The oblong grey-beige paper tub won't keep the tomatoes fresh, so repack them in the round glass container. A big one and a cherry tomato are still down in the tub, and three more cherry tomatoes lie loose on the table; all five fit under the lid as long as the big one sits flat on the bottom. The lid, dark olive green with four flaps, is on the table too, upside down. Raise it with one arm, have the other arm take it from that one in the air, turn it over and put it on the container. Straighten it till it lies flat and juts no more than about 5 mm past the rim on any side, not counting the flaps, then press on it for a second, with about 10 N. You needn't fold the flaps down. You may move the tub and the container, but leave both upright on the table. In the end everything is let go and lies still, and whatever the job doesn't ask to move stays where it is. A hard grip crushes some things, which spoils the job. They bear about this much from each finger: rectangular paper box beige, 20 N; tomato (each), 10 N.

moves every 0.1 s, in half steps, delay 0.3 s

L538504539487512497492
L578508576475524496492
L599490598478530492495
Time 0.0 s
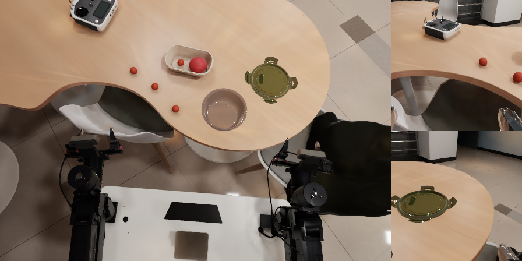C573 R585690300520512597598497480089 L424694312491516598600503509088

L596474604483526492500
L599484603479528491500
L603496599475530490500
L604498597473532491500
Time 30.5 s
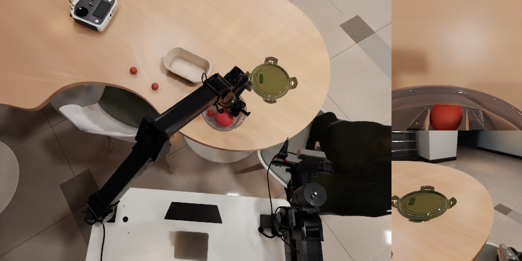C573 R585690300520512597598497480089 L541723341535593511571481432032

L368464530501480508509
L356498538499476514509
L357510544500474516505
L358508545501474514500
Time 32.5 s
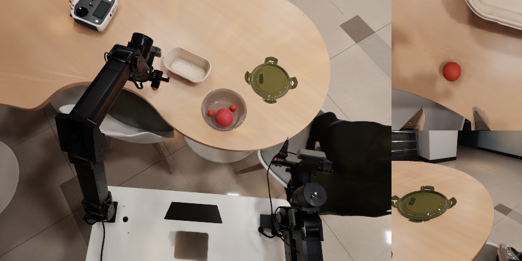C573 R585690300520512597598497480089 L462705361508596527596500473040

hold
L504526508
L507552516
L508566519
L506562521
L506554521
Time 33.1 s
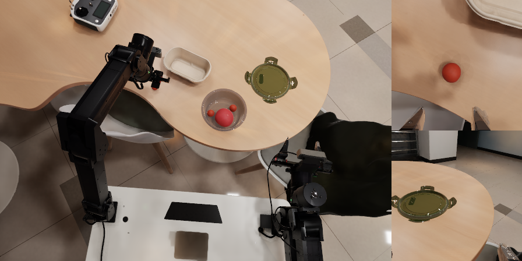C573 R585690300520512597598497480089 L463708361508596526596500472040

L506552518
L506546515
L504540514
L502524510503500500495
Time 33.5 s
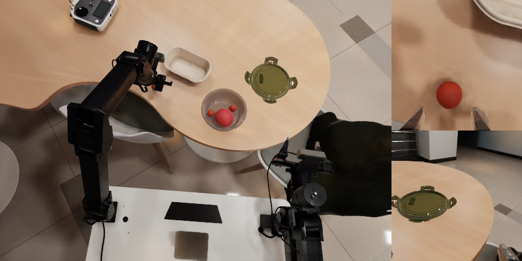C573 R585690300520512597598497480089 L464720364507596525596500472040

L501510506503500500495
L500500503503500500495
L500500500502500501495
L500500500500500500495
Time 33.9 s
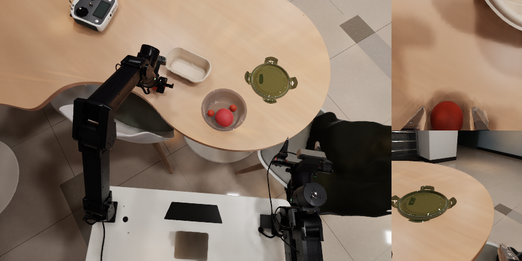C573 R585690300520512597598497480089 L464726366508596526596500472037

L499500502500500500495
L499500502500500500495
L500500500500500500495
L500500500500500500495
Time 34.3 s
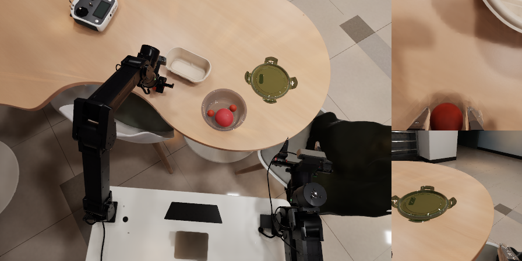C573 R585690300520512597598497480089 L465727366508596526596500472030

L500500500500500500495
L500500500500500500495
L500500500500500500495
L500500500500500500495
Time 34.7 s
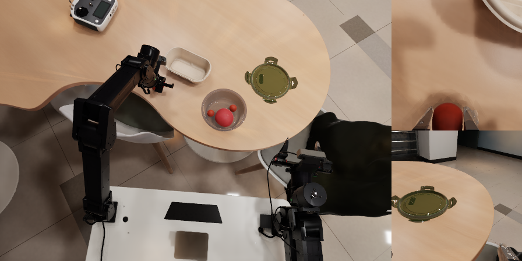C573 R585690300520512597598497480089 L465727366508596526596500472024

L500500500500500500495
hold
hold
hold
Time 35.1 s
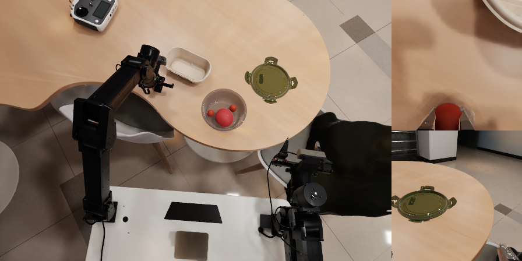C573 R585690300520512597598497480089 L465727366508596526596500472018

L500500500500500500508
hold
hold
hold
L498448493
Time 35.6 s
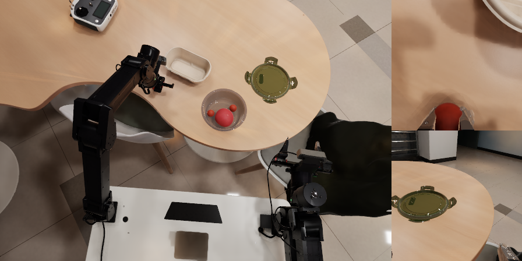C573 R585690300520512597598497480089 L465727366508596526596500472018

L497396485
L531376471503498497500
L564390462502496494500
L604446448498494490500
L618478446496490489500
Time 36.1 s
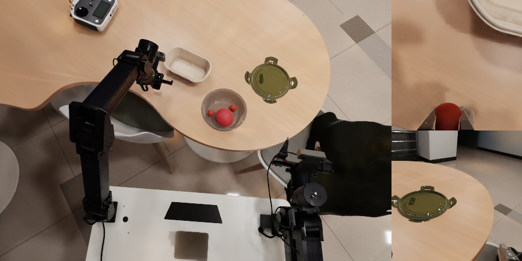C573 R585690300520512597598497480089 L465715365508596527596500472018

L626490453497488487500
L628490457499488486500
L625496457497488487500
L625496457499486489500
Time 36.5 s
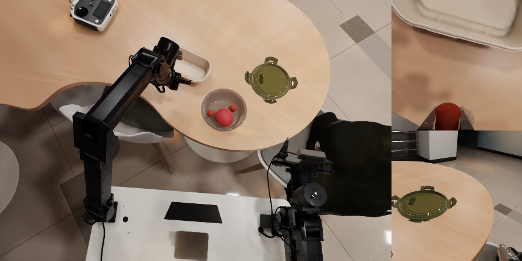C573 R585690300520512597598497480089 L485705357513595527596494473018

L626494458499486489500
L625494457500488487500
L603496465499488489500
L582498471498490493500
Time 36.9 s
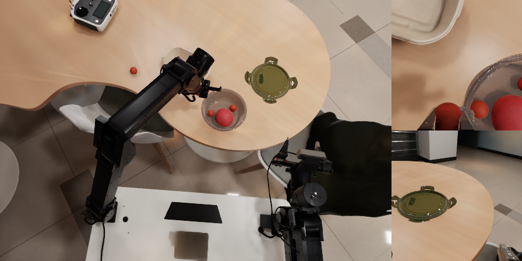C573 R585690300520512597598497480089 L511703349520594528596486478018

L540498486500492497500
L507502498500494500500
L493500505
L493498505
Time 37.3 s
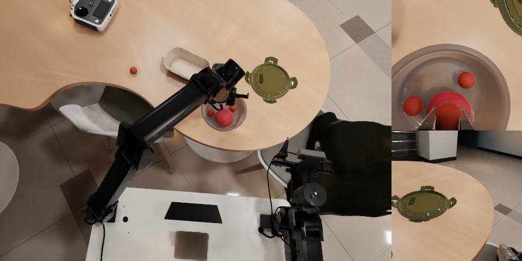C573 R585690300520512597598497480089 L531702342526592528596479481018

L496498502
L497498503
L500496503
L499496502
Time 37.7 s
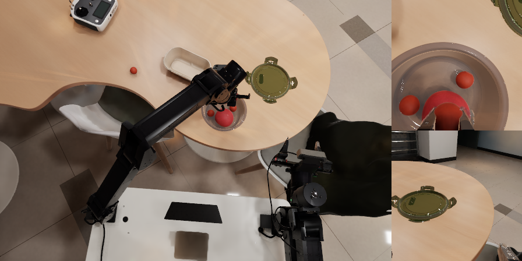C573 R585690300520512597598497480089 L531703342525593528596479483018

L499496502
hold
hold
hold
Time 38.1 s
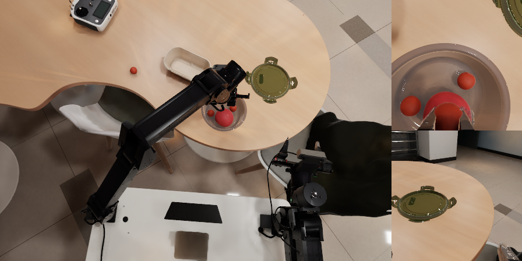C573 R585690300520512597598497480089 L530703342524593529597480484018

L508534512
L517570524
L521594528
L518598525
L516572518
L514552514
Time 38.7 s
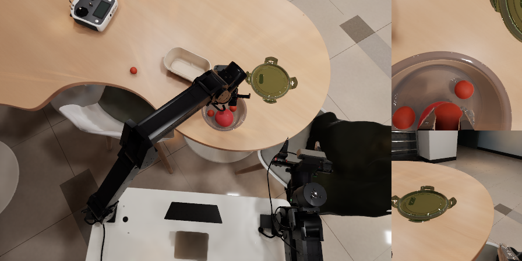C573 R585690300520512597598497480089 L533709344525592530596479484018

L509530508
L506518502
L503508500
L501508498
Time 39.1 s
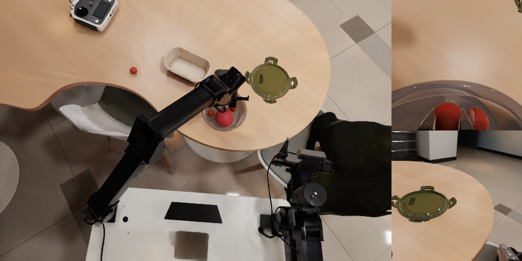C573 R585690300520512597598497480089 L534721348524592530597479485018

L501510498499500502514
L501510498499500502514
L500508497499500502509
L500506497
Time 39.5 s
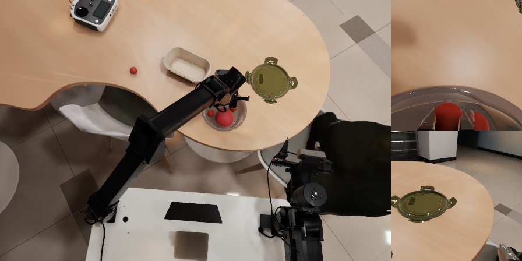C573 R585690300520512597598497480089 L535721349525592530597479485021

L500504497
L500504497
hold
hold
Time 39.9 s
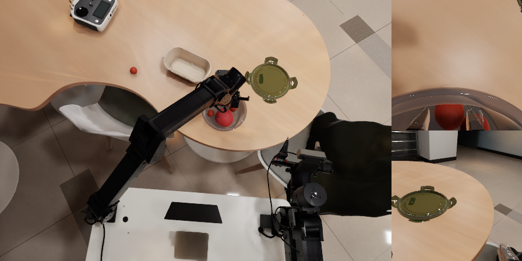C573 R585690300520512597598497480089 L535722348524592529597479485032

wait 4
L489450486
L474400471
L441378481502500501500
L416388499502498501500
L383446527499498507509
L368486545497498510509
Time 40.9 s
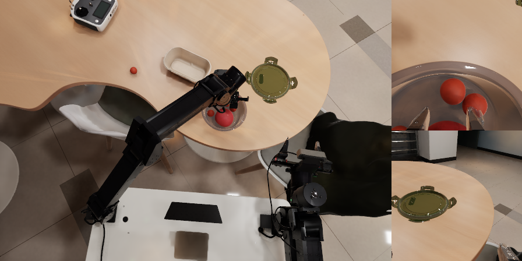C573 R585690300520512597598497480089 L532713345524593529597480484032

L366500554500500510505
L373498552501500508500
L378492553502502507500
L376494554501502506500
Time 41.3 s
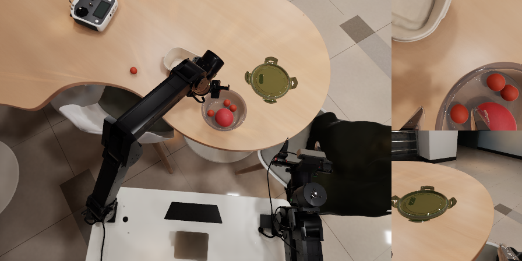C573 R585690300520512597598497480089 L510704350518594528598485488040

L375496553501502506500
L372496551501500508500
L374496550501502508500
L374494550501502508500
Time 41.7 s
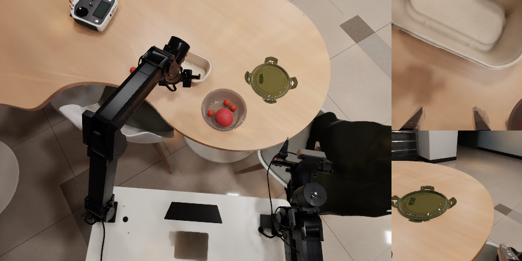C573 R585690300520512597598497480089 L486705361512595528599490490040

L374500550499502507500
L373504549498502509500
L395502541497502507500
L415500532498502506500
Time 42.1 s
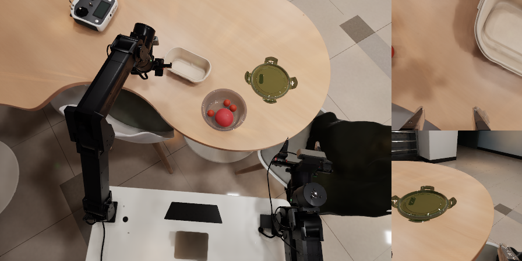C573 R585690300520512597598497480089 L461705371506595529600496492040

L457500514
L487500503
L504498498
L504496498
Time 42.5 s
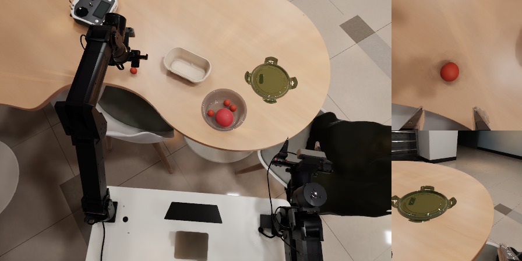C573 R585690300520512597598497480089 L441706379501596528600501494040

L503496500
hold
hold
hold
hold
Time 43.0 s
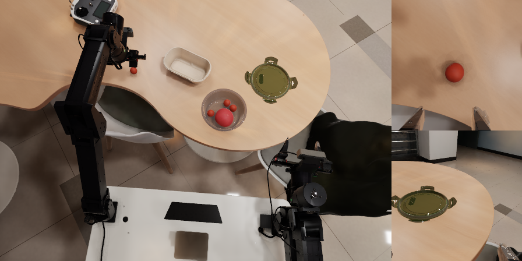C573 R585690300520512597598497480089 L440706379501596528600501492040

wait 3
L504526508
L506552515
L506568518
L506566518
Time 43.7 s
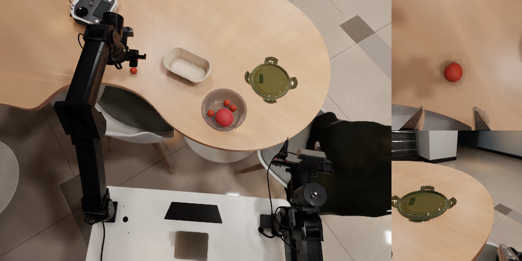C573 R585690300520512597598497480089 L440706379502596528600500492040

L504556521
L501552521
L501548518
L501542514
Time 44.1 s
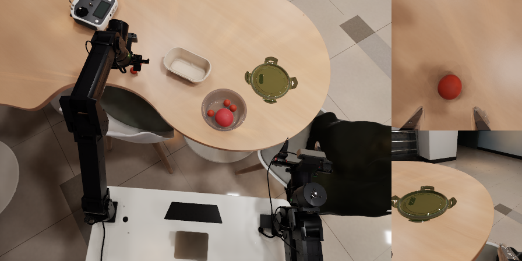C573 R585690300520512597598497480089 L441717382502596527600500491040

L501526508500498500495
L499510504500498500495
L499502502502500501495
L499500502503500500495
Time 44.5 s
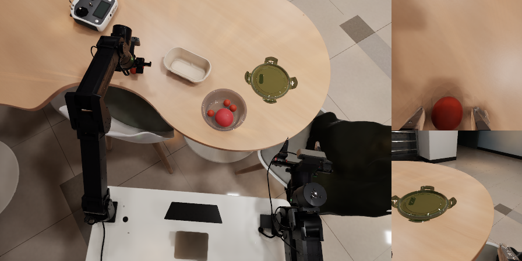C573 R585690300520512597598497480089 L442725384502596527600500491040

L499498502503498500495
L499494504503498500495
L499492504503498500495
L499494502500500500495
